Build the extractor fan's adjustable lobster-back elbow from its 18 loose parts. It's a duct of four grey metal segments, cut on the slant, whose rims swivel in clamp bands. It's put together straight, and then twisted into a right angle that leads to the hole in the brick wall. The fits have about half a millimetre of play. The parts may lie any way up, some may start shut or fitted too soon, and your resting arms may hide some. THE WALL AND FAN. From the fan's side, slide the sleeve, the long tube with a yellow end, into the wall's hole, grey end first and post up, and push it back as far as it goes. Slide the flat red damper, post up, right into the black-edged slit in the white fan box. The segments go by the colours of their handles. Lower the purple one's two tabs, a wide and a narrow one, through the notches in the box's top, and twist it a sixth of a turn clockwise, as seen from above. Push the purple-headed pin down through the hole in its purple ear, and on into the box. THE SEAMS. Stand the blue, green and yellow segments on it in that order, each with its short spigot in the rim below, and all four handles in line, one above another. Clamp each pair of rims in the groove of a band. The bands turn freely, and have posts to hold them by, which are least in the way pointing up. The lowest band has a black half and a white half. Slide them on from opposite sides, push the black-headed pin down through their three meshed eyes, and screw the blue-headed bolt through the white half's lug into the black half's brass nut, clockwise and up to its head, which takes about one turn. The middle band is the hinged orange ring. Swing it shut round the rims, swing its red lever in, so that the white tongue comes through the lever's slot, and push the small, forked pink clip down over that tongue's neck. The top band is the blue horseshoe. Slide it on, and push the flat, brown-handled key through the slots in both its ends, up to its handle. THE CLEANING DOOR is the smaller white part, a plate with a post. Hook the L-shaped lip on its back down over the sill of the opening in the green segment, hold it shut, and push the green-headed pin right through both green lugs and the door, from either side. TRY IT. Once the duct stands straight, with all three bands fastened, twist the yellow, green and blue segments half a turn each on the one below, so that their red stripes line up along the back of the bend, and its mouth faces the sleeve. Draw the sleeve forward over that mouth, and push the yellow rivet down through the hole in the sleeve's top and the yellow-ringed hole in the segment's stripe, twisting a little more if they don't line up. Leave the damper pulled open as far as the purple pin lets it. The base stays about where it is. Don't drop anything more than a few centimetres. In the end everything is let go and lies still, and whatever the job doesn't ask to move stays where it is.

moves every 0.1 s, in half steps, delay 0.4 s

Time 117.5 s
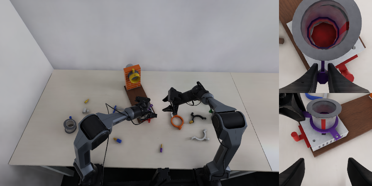C555 R533707369431572510513499599061 L503718359505593535599501483013

L503504499
L506508499
L504510500
L504512500
L501510503
L498508503
L496508502
L493508503
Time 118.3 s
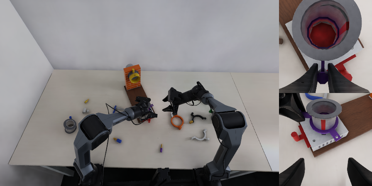C555 R533707369431572510513499599061 L503718359505593535599501483013

L493510503
L490510501500502500490
L494510501
L499508502
L501506503
L502506504
L504506505
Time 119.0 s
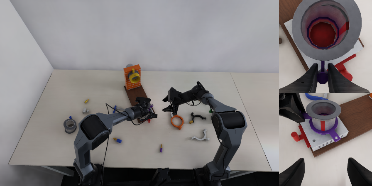C555 R533707369431572510513499599061 L503719359506593535598501482013

L506506506
L501508506
L496510502
L494510501
L494510501
L494510501
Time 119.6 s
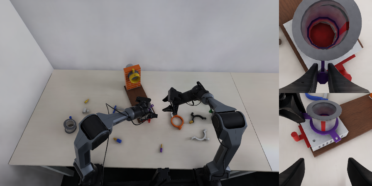C555 R533707369431572510513499599061 L504719359506593535598500482013

L494510501
L494510501
L496510502
L496508502
L497506501
L497506501
L496506500
L496504500
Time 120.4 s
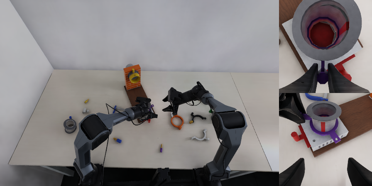C555 R533707369431572510513499599061 L504719359507593535598500482013

L496504500
L496504500
L496504500
L497504498
L497504498
L498504499
L498504499
L498504499
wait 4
L498498499
L498494499
L498492499
L498488499
L500488500
L500488500
L500488500
L500488500
L500490500
L502490501
L504490500
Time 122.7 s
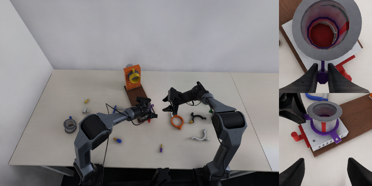C555 R533707369431572510513499599061 L504719359507593536598500481013

L504490500
L506492502
L506492502
L506492502
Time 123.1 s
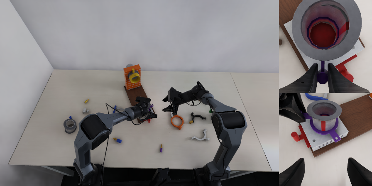C555 R533707369431572510513499599061 L503719359505594535598501482013

L506494502
L505496503
L505496503
L505496503
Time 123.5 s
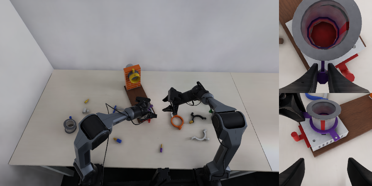C555 R533707369431572510513499599061 L502719359505594535598501482013

L505496503
L503498502
hold
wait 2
L502504501
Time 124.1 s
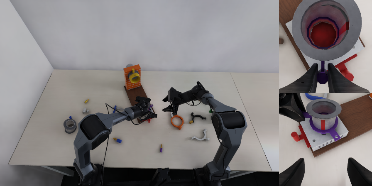C555 R533707369431572510513499599061 L503718359506594535598501482013

L501506503501498498490
L501508503
L497512501
L497514498
L497516498
L492516497
L492516497
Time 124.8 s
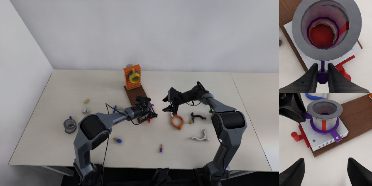C555 R533707369431572510513499599061 L504718360507593536598499482013

L491516496
L491516496
L492514497
L497510498
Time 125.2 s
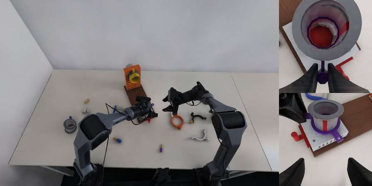C555 R533707369431572510513499599061 L504718360508593536598498483013

L498506499
L498506499
L497504498
L498504499
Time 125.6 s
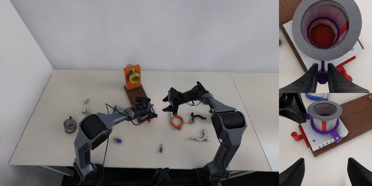C555 R533707369431572510513499599061 L503719360507593536598499483013

L499504497
L499504497
L498504499
L498504499
L498504499
L498504499
hold
L500500500
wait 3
L498494499
L497488498
L497488498
L498488499
L500488500
L500488500
L500488500
L500488500
L500488500
L500490500
L502490501
L503490502
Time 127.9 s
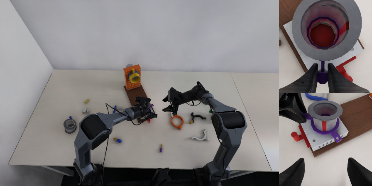C555 R533707369431572510513499599061 L503719360506593536598500482013

L503492502
L505492503
L505494503
L503496502
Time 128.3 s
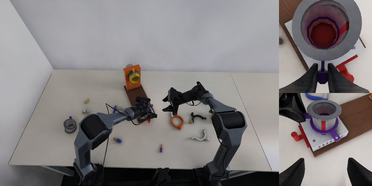C555 R533707369431572510513499599061 L503719359505594535598501483013

L503496502
L503498502
hold
hold
hold
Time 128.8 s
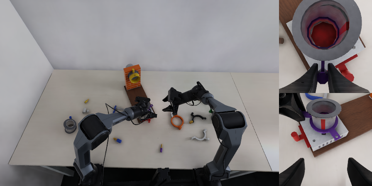C555 R533707369431572510513499599061 L502718359505594535599501483013

hold
L503502502
L503504502500502500490
L503504502
L502504501
L500506500
L498508499
L499508497
L499508497
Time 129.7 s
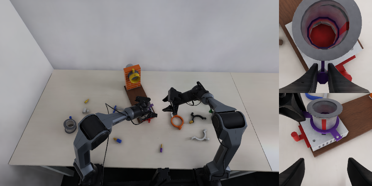C555 R533707369431572510513499599061 L503718360506593536598500483013

L498506499
L498504499
hold
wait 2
L501502498
